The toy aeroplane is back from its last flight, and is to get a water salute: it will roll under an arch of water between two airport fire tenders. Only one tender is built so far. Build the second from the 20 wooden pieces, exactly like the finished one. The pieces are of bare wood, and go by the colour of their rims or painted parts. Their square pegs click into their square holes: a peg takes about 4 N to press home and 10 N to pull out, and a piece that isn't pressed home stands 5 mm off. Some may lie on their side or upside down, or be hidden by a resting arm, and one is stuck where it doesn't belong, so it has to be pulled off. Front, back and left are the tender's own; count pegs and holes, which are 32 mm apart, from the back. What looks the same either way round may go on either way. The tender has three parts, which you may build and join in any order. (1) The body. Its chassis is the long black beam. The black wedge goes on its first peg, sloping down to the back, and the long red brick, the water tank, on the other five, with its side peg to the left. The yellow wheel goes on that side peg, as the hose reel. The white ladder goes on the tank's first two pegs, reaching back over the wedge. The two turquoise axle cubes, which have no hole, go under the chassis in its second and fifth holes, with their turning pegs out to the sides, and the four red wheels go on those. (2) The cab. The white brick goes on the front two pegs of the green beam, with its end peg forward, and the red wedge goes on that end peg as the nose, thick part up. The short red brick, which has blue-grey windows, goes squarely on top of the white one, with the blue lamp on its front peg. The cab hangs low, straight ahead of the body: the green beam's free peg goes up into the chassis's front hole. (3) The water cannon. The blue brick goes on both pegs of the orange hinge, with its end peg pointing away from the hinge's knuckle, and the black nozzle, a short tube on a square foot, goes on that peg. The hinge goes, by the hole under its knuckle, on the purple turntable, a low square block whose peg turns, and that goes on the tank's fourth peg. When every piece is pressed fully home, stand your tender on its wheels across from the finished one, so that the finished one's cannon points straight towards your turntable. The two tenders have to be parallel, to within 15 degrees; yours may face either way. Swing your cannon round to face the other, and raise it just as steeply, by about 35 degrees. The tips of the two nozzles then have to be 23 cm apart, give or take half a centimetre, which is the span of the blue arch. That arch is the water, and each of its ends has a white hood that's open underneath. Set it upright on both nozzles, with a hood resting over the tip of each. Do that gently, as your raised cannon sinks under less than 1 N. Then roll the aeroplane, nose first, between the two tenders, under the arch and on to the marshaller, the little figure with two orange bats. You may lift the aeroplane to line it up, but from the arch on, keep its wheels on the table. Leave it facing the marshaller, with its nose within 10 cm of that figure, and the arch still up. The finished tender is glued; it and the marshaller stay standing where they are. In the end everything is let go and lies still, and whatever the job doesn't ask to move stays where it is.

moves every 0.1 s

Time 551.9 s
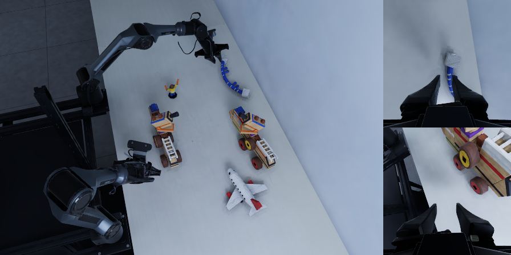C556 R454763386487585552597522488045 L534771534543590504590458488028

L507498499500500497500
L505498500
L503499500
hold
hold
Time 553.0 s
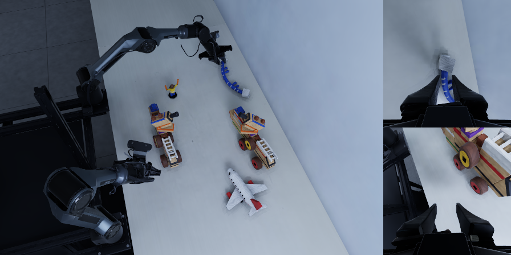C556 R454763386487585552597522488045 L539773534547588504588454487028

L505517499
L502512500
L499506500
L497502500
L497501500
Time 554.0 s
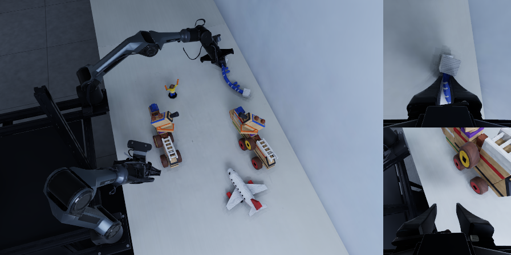C556 R454763386487585552597522488045 L541778533546589503588455488016

L498500501500500501491
L498500501
hold
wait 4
R504492506501493495500 L500495500
R509484512501487490500 L500489500
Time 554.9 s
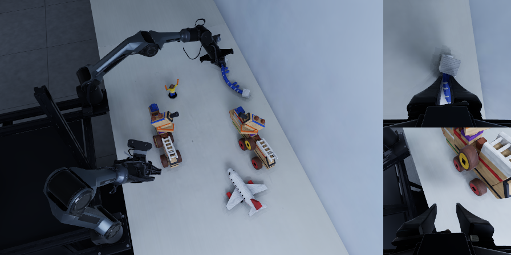C556 R454762387488584552597521489045 L540778533545589503589456488016

R515460520504477477500 L492474501496493501490
R518441524506470468500 L486460503493486501490
R523426520505468461500 L485448482485478500490
R526421514503470457500 L486445461479473500490
R536425509498476455500 L490452441479477499490
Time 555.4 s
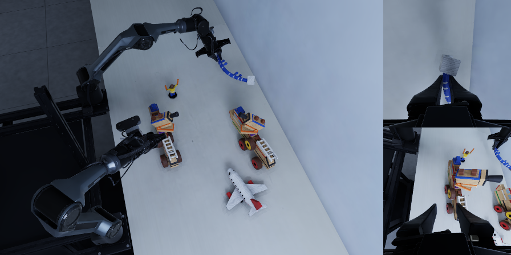C556 R465735397508581558590469531045 L533762528541591500590460516016

R545429507494480454500 L497458425480483497490
R559440512488486454500 L500463415483491496490
R568449516484490454500 L501465415486494495490
R573469526481493458479 L497465418489498494490
R575484533480495462479 L494466420491500493490
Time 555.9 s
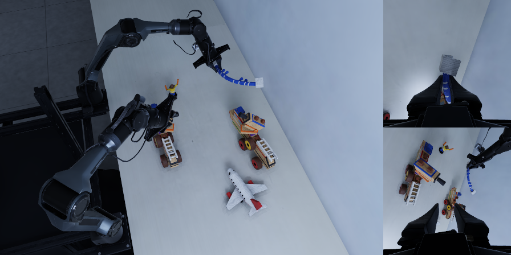C556 R491711406547572551547431555031 L530748495542590487587464533016

R562501533483496473489 L488467421492502492490
R549510531488497481500 L484469422493503492490
R530511522494498490500 L477471424494504492490
R518509514498499496500 L472472426494506492490
R510504506 L466474431495506493490
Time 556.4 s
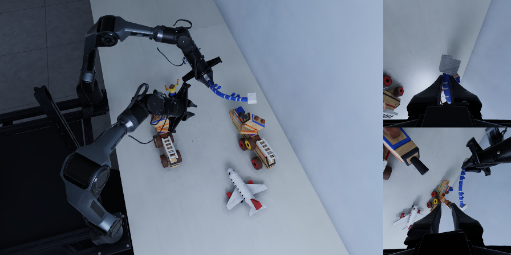C556 R505713415559568543530432566025 L521738466546586479587461529016

R506501503 L463476435495506493490
R504501502 L464481446495504494490
R503502502 L467484456495503495490
R503502502 L476489470495501496490
R503502502 L483491479495500496490
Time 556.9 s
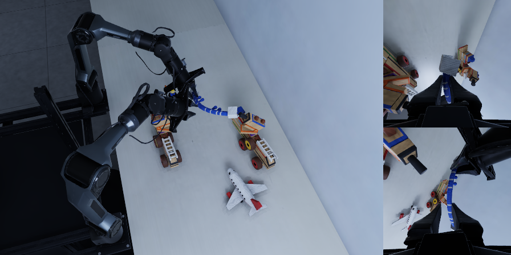C556 R506713415559568543530431566025 L505731445547583471588458524016

R503502502 L493494488496499497490
R502501501 L499495493497499497490
L503495495498499497490
L504496496498499497490
L504496496498499497490
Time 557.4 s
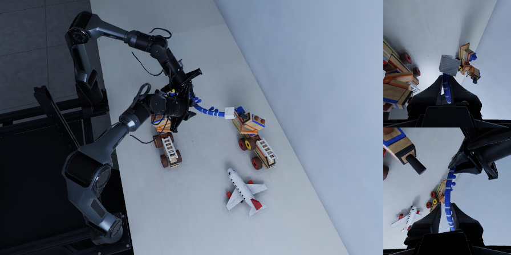C556 R506714416559568544530431566025 L503731443548582470587458524016

L504496496498499497490
L503496497
L501498498
hold
hold
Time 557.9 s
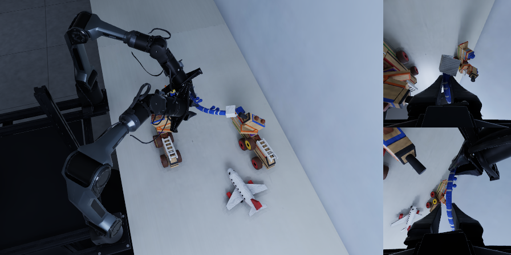C556 R506714416559568544530431566025 L504730442550581469586456526016

hold
hold
R503500504501501502500
R505501508501502504500
R508507510500501504500
R509514509499501503500
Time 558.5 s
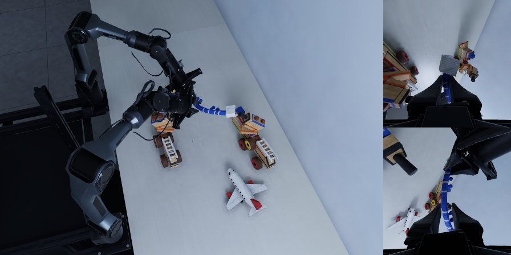C556 R509714419559568544532430564025 L504730442550581469586456526016

R509517506498500502500
R508514506
R506509506
R504505505
R502503503
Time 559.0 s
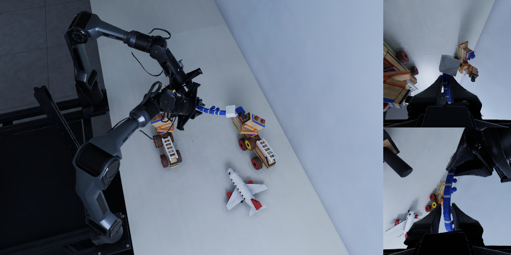C556 R512719421558569543533432565025 L504730442550581469586456526016

R500501502
hold
hold
R499501500500500501481
R499501500500500501481
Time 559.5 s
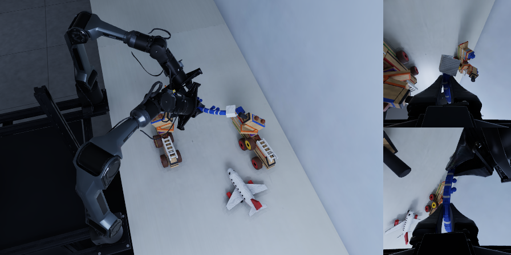C556 R512719421558569543533432565016 L504730442550581469586456526016

R499501500500500500491
R499501500500500500491
R499501500500500501491
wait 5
L500500501
L500500501500500500515
L500500500500500500515
L500500501500500500511
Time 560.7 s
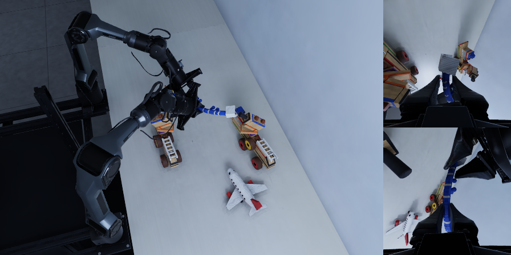C556 R512720421557570543534432565015 L504730442550581469586456526029

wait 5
L498498502
L497495504
L493491505
L490488506
R501505490503507506490 L483483504503504500500
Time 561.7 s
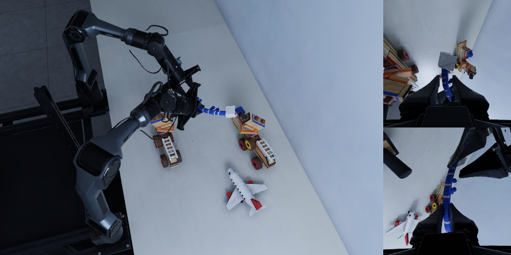C556 R512720421557570543534432565015 L502726443551580468586455526030

R502512480506515512490 L477479501506508499500
R500523463511528523490 L472480495512517497520
R497530450515538532490 L470483490518523495520
R490532445518545537490 L470488485521528494509
R485532446519548539490 L472491484521529494500
